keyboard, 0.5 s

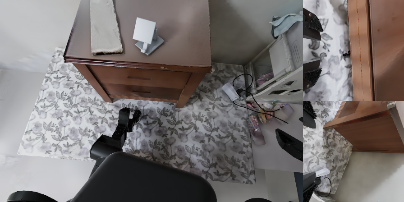R 433 498 91, -31 60 74, 92 -2 39, 82. L -114 900 236, 16 64 75, 98 0 -21, 39. Camera 931, 0 95 31, 100 0 0

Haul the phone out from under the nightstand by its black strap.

L> d12 f4 w26 q3 x18
